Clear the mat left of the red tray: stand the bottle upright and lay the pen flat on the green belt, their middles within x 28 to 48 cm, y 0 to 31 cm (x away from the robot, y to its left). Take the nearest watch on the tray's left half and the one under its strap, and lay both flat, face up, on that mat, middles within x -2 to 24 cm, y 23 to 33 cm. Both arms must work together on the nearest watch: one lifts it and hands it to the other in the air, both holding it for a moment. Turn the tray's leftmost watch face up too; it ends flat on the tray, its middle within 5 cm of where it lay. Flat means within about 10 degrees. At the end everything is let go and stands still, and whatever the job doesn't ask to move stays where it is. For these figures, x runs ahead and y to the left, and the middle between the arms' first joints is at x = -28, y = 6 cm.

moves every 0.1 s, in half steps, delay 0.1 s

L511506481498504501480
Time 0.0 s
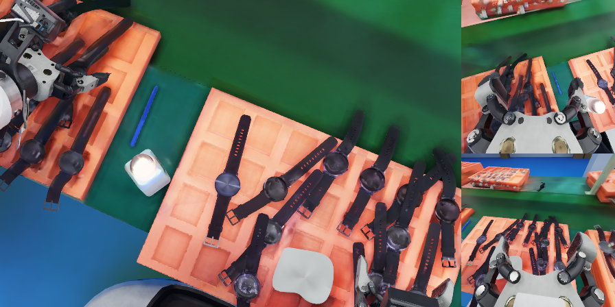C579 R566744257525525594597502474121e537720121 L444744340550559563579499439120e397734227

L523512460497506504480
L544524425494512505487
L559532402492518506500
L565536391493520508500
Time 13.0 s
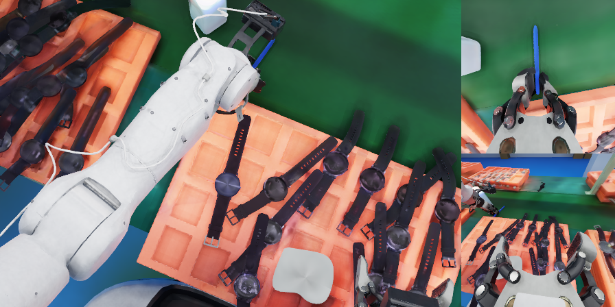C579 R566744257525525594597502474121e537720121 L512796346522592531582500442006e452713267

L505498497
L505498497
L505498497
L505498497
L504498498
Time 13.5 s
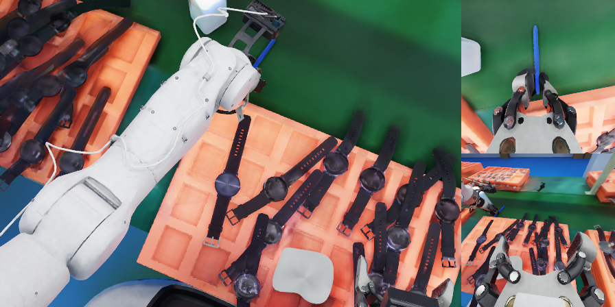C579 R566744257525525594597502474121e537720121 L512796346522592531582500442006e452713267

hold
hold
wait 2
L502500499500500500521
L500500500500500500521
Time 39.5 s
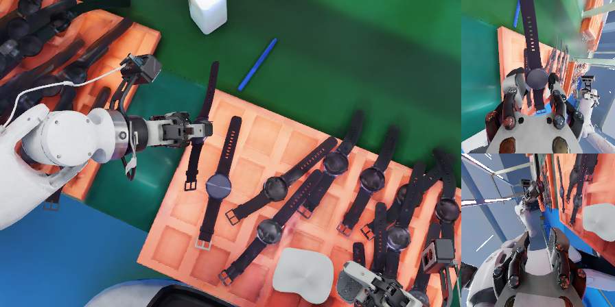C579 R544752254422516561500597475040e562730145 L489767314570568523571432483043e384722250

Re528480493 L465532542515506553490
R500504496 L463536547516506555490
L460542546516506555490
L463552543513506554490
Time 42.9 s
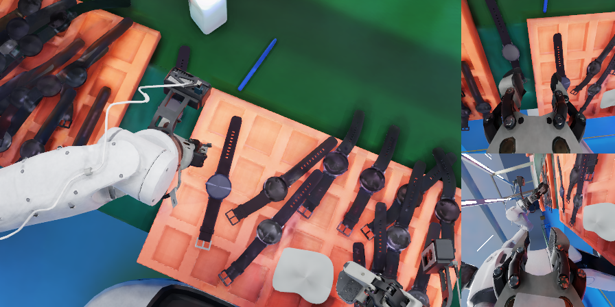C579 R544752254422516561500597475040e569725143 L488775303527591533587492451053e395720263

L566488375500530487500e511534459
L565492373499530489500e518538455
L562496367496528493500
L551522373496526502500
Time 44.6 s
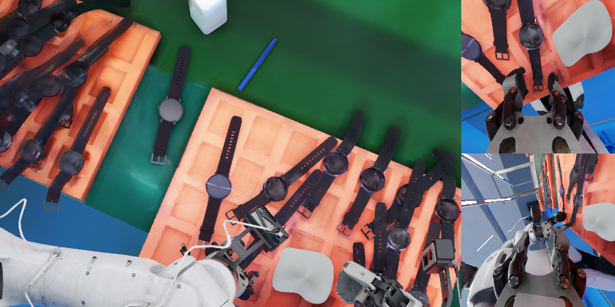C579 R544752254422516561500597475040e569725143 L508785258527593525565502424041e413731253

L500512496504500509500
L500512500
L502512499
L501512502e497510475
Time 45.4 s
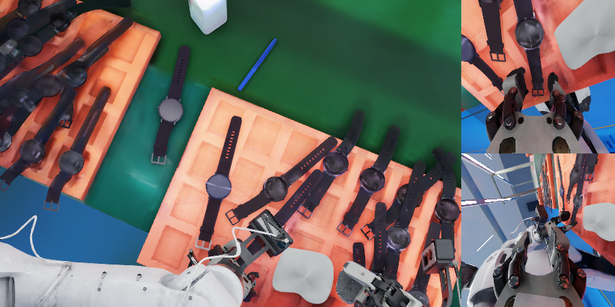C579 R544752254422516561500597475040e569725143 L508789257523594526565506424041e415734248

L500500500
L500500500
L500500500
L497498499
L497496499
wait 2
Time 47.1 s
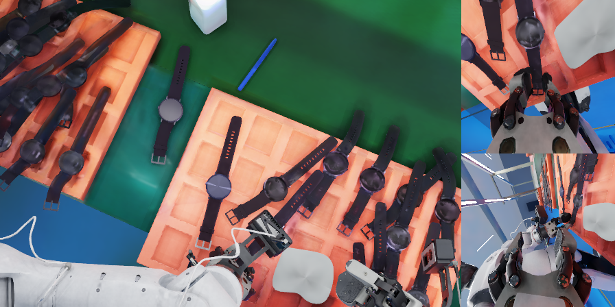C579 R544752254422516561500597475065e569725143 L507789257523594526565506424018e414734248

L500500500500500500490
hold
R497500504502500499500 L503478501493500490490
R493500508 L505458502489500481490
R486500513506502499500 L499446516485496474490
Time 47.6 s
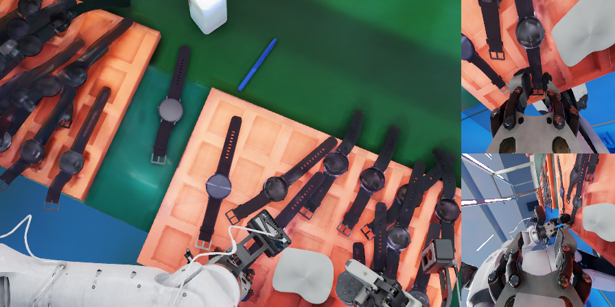C579 R544752255423516561500597475065e568725144 L508785257529593522565498424018e410733247

R482500518509502500500 L493446521481492469490
R474502524511504499500 L484450532482488467490e430494465
R471502532513506498500 L479454530480488468490
R465500533513504498500 L475460530479486470490
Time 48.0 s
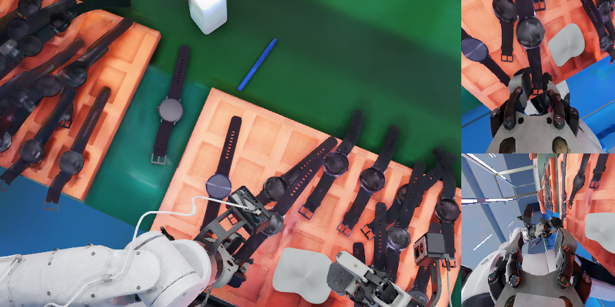C579 R540753259424513564501598481065e566727145 L507775260547588512565475428018e400732243

R462498536514504497500 L476462534481486469490
R461498539515506499500 L478466533479488470490
R460500537515506499500 L477472531477488471490
R460502537515506499500 L479474530475490472490
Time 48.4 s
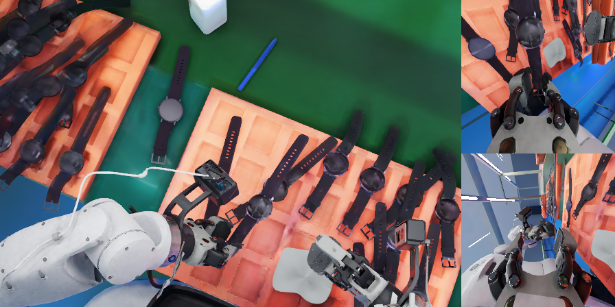C579 R532753267428506569502600493065e560732149 L503766266567574501560446441018e389730235

R461502539515506499500 L480478528475490472490
R461502539515506499500 L482480531476490474490
R463500538514506497500 L482482527474492475490
R463500538513504498500 L484482526473492473490
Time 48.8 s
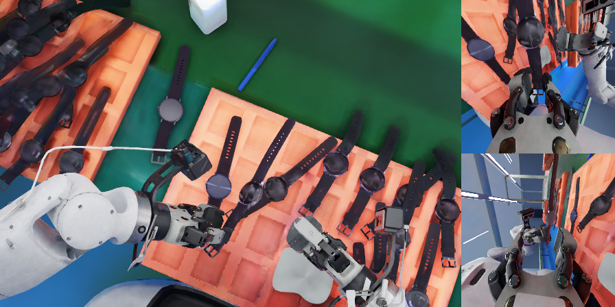C579 R525754274431500573504600503065e554736154 L500761270581558492549425456018e385729229

R461500539515504499500 L485484523473492473490
R461502539515506499500 L485486523472494474490
R460502537513506500500 L486486522472494474490
R464502535513506498500 L487486524473492473490
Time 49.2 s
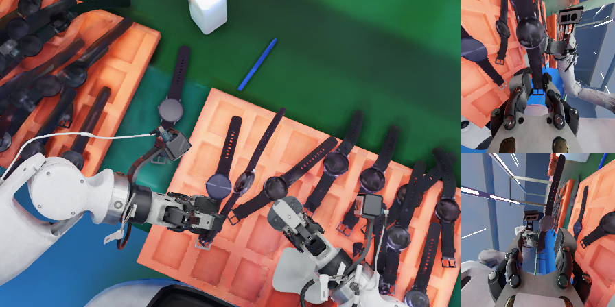C579 R517754282434493575505599514065e548740159 L498756274591538484533409474018e386730226

R467502534513506498500 L488486521473494473490
R473500527511504499500 L488486521472494474490
R477500522509502500500 L489486523472494474490
R486500516 L490488520478494477490
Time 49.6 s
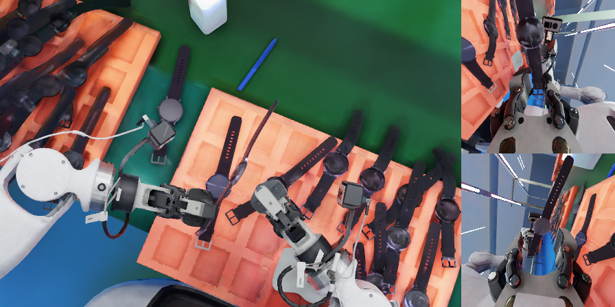C579 R512755287437488576507597521065e544741164 L496752277597515482514401495018e389731225

R488500512503502501500 L491490518482496482490
R495498507 L496494511490498489490
R497498504 L499500507
hold
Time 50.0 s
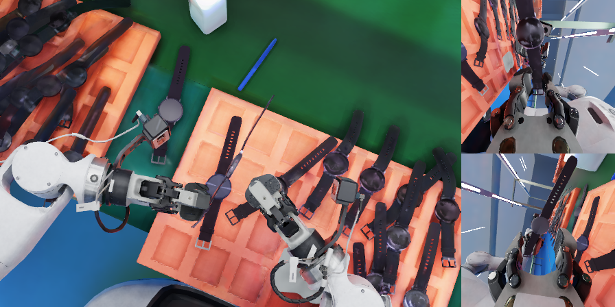C579 R511755288437487577506597522065e542742166 L494751279598506483506400503018e391732225

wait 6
R482498518497498499500
R464498535494498501500
R461492539
R467494534
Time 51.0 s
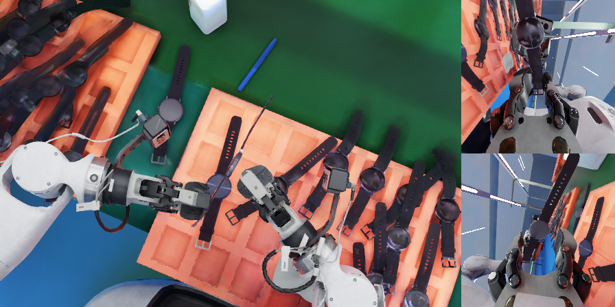C579 R506755293437488577506598520065e541742169 L494751279598505483506400503018e392733225

R485498519
R494498505
R500502500
hold
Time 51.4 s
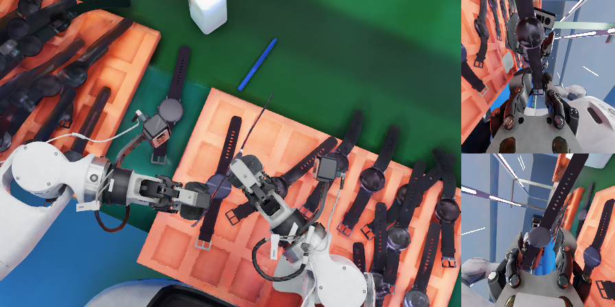C579 R503754296437488576506598520065e539743172 L494751279598505483506400503018e392733225

R500502500498500501467
R500500500498500501467
R500500500500500500479
R500498500500498500489
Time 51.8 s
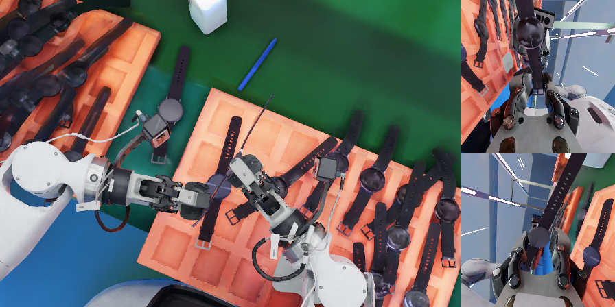C579 R503754296437489577506598519045e539743172 L494751279598505483506400503018e392733225

R500498500500498500489
R500498500500500500489
hold
hold
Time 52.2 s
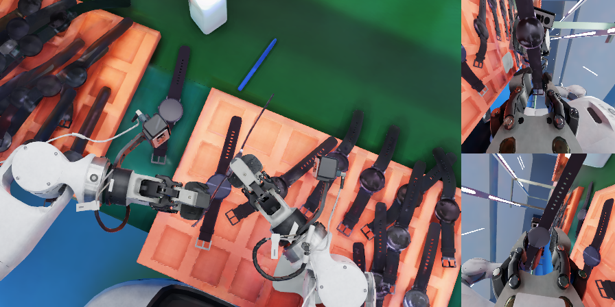C579 R503754296436489576506598519045e539743172 L494751279598505483506400503018e392733225

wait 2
L500500500500500500524
L500500500500500500524
L500500500500500500517
hold
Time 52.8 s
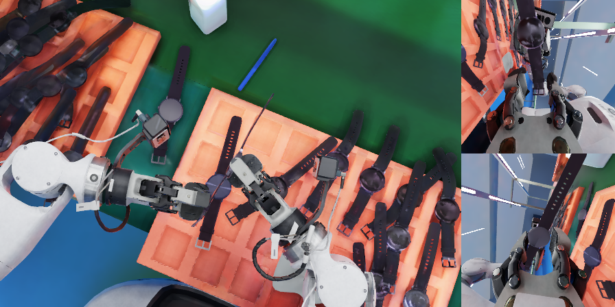C579 R503754296436489576506598520044e539743172 L494751279598505483506400503040e392732225

hold
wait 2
L476498505
L452498510
L415498530504498507500
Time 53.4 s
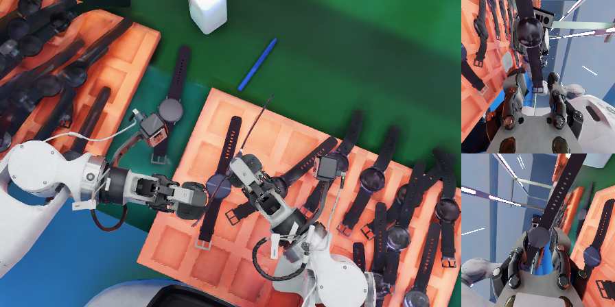C579 R503754296436489576506598520044e539743172 L490750280598504483505400503040e388731225

L390496545506494513500
R488506499497498490490 L388488568515490522500e418448524
R475510499497496479490 L397484581520488528500e418440533
R456512497493494463490 L400478587525486532500
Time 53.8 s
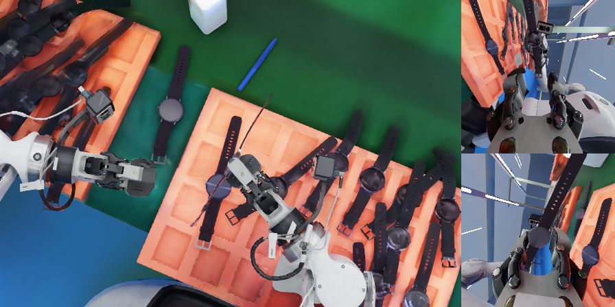C579 R501756296435495576513598518044e540743172 L469748293598519490519402495040e377723228

R443516497490492452490 L402478586523486533500
R436510496492490446490 L402478586523486533500
R434510497492488446490 L403476588524486531500
R432510498491488449490 L403476588524486531500
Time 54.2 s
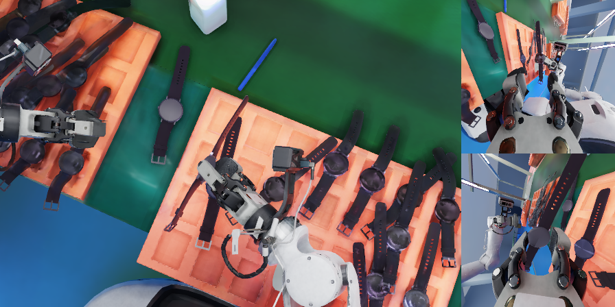C579 R489761296435527571548587510044e541742174 L449744311591541505542411482040e367713234

R432514498491488449490 L401478588522486532500e464444526
R430516498491486449490 L423482566517488525500e470452521
R431520500488484448490 L445488547513492518500
R431524500486482449490 L472496520506496508500
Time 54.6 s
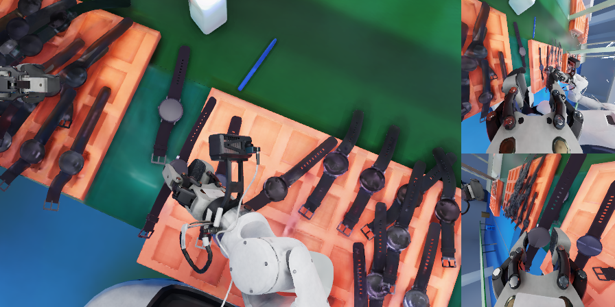C579 R476767295446558561577563507044e541741186 L433740325581555518558423475040e361705238

R432528502484482450490 L490498507
R434534501484482450490
R434534501484482450490e444462599
R438548501484482450490e428454591 Le493488504
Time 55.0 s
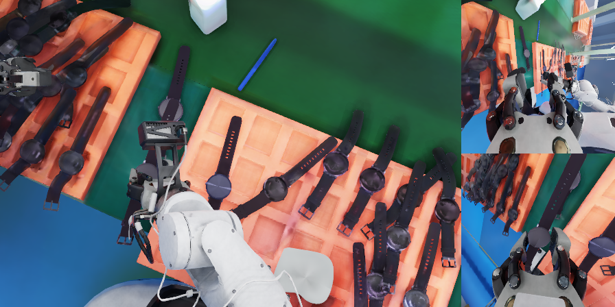C579 R463775294466582546594533511044e534735204 L432740326581556520559423475040e361704238

R441558502483482452490 Le493486504
R468574502489488463490
R489582505494494474490
R503564501496498487490
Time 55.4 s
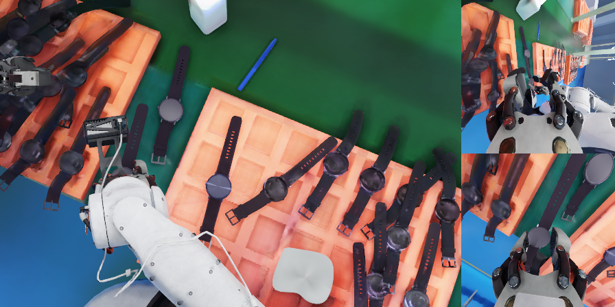C579 R455789295485592537598509518044e521728216 L432740326580556520560424475040e360703238

R502536499
R500514500
R499506498
hold
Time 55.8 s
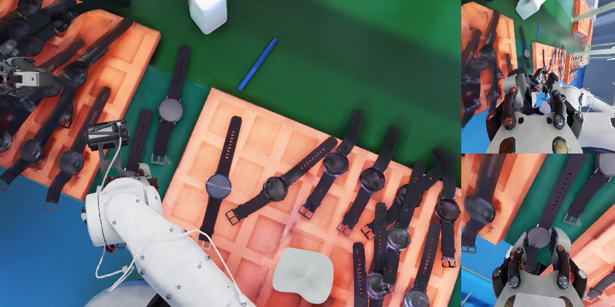C579 R455794295487592536598507519044e518727216 L432740326580556520559424475040e360703238

hold
hold
R500498500500500500514
R500498500500500500510
R500500500500500500507
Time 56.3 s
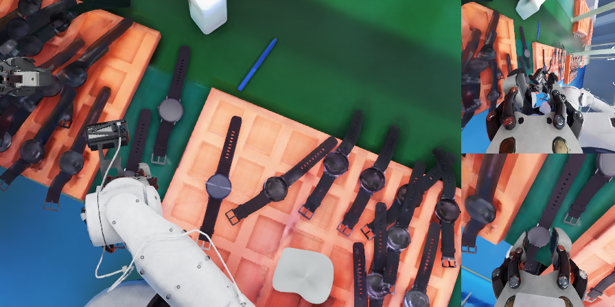C579 R455794295487592536598507519053e518727216 L432740326580556520559424475040e360703238

hold
hold
hold
R500478500
R500456500
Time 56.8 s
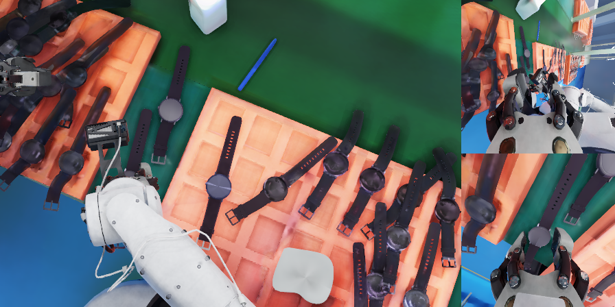C579 R455793294486593535598507518053e520727216 L432740326580556520559424475040e360703238

R509416500503500505500
R518392496504500509500
R542396486508502525500
R563410474510502539500
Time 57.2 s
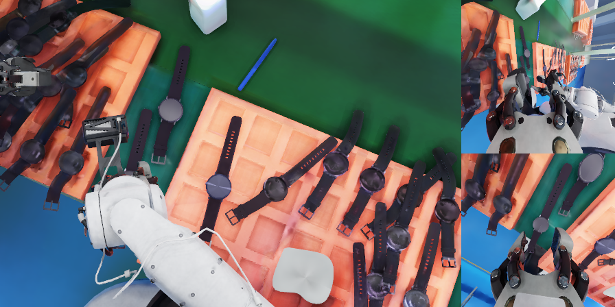C579 R458773292477590537597516519053e528729215 L432740326580556520559424475040e360703238

R566444470508504534500
R547462477506504526500
R520482486503502514500
R509496496e518500496
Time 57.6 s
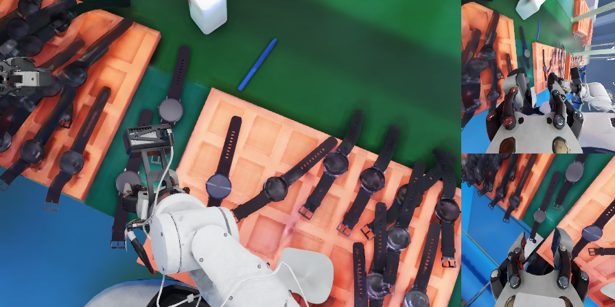C579 R468765288462583541592534518053e541734206 L432740326580556520559424475040e360703238

Re512496505
R504500500
R503502501
hold
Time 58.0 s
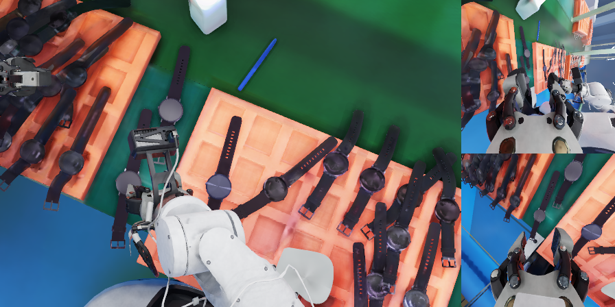C579 R468765287461582541592534518053e543734206 L432740326580556520559424475040e360703238

hold
hold
hold
hold
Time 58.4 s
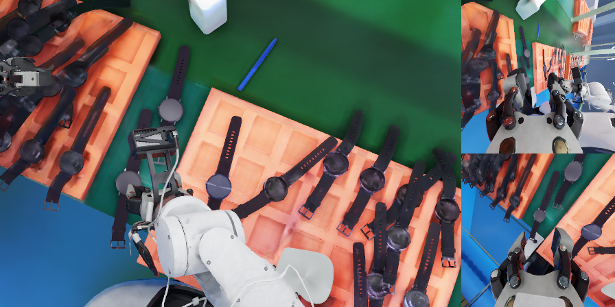C579 R468765287462582541592534518053e543734206 L432740326580556520559424475040e360703238

hold
hold
hold
hold
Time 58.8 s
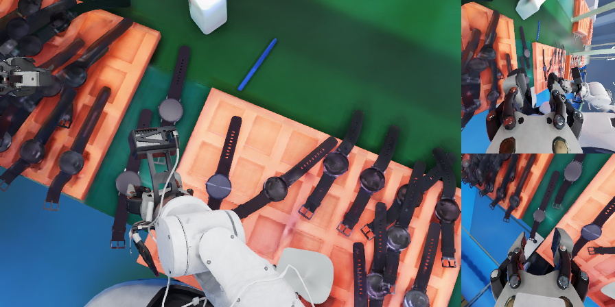C579 R468765287462583541592534518053e543734206 L432740326580556520559424475040e360703238

hold
hold
hold
hold
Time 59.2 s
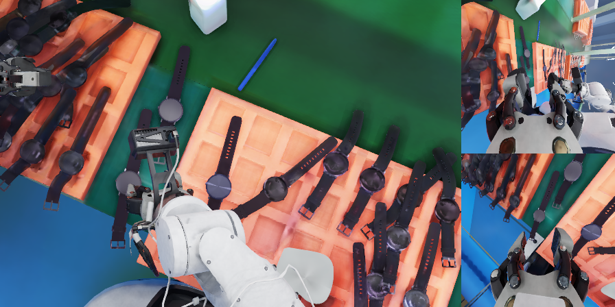C579 R468765287462583541592534518053e543734206 L432740326580556520559424475040e360703238

done
